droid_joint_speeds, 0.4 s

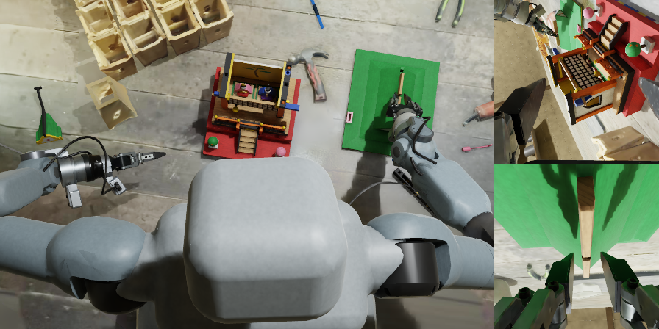R joints -69 38 -5 85 -111 4 -26, 441 -429 105, 69 -14 -71, 21 98 0, 25. L joints 22 -19 79 -77 74 -10 -59, 270 234 216, 21 -91 -36, 12 39 -92, 79. Camera 13 18 1544, 17 -1 -99, -3 -100 0

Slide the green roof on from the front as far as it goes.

[0.05, 0.05, -0.02, -0.08, -0.03, 0.01, 0.03, 1.00, 0.00, 0.00, 0.00, 0.00, 0.00, 0.00, 0.00, 0.21]
